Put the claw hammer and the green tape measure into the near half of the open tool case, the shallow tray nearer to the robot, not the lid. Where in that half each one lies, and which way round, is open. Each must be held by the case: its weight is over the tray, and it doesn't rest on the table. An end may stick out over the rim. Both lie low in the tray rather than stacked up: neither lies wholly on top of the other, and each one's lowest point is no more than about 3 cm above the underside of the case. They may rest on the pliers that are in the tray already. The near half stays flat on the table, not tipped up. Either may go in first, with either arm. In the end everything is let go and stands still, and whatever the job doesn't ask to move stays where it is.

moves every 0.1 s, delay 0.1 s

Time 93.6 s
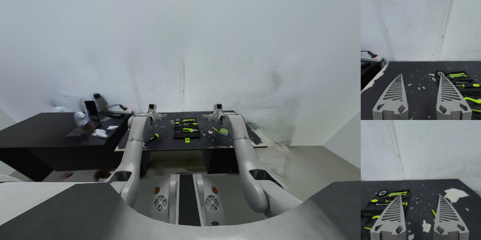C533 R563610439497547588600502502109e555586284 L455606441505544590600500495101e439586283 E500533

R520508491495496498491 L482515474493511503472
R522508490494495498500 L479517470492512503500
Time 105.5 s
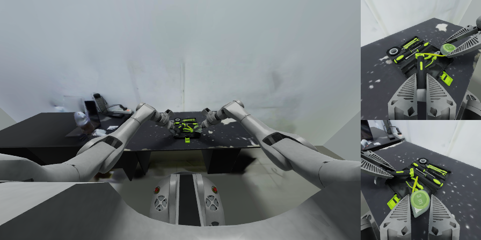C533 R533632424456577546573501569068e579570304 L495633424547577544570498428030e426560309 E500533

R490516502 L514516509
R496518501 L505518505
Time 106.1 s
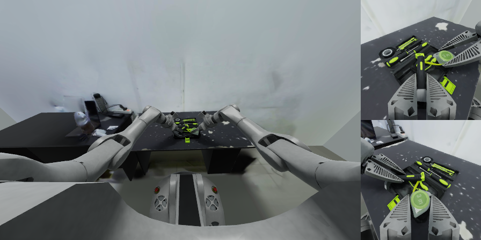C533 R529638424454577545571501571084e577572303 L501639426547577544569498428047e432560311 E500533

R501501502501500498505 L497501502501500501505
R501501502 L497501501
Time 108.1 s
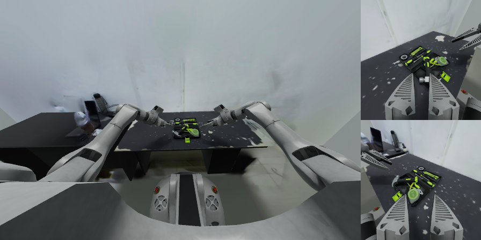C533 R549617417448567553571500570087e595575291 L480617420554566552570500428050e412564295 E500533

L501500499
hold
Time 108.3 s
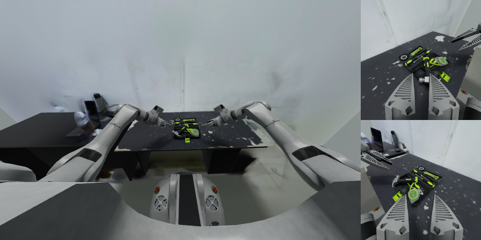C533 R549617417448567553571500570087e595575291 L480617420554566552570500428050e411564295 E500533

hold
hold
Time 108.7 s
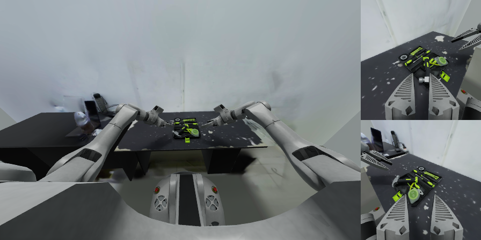C533 R549617417448567553571500570087e595575291 L481618420554566552570500428050e411564295 E500533

hold
hold
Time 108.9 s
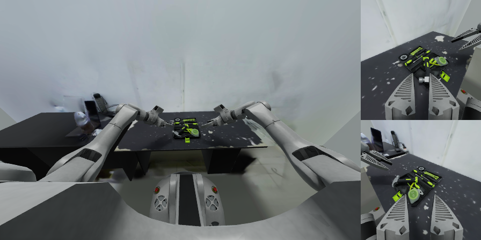C533 R549617417448567553571500570087e595575291 L481618420554566552570500428050e411564295 E500533

hold
hold
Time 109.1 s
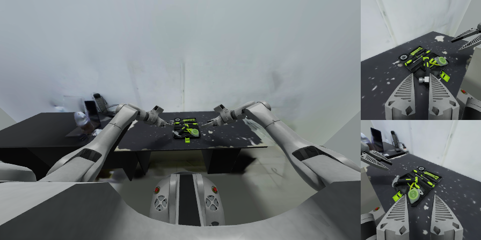C533 R549617417448567553571500570087e595575291 L481618420554566552569500428050e411564295 E500533

hold
hold
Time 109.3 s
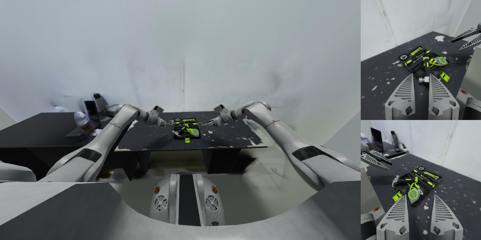C533 R549617417448567553571500570087e595575291 L481618420554566552569500428050e411564295 E500533

done
